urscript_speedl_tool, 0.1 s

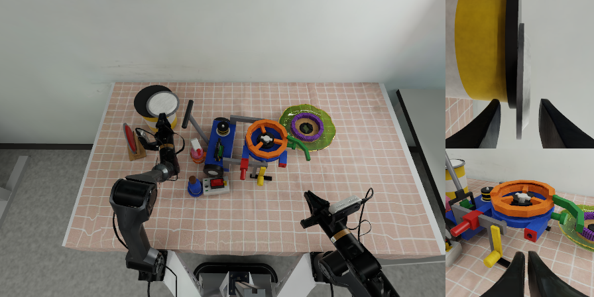R 251 731 221, -38 27 88, 92 0 39, 3. L -248 783 551, -18 3 98, -1 -100 3, 31. Camera 947, -2 88 47, 100 2 0

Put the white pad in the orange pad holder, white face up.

speedl(in_tool([0.000, 0.000, 0.000, 0.00, 0.00, 0.00]), a=5) # right
rq_move(246) # right
speedl(in_tool([-0.002, -0.001, 0.011, 0.00, 0.00, 0.00]), a=5) # left
rq_move(181) # left
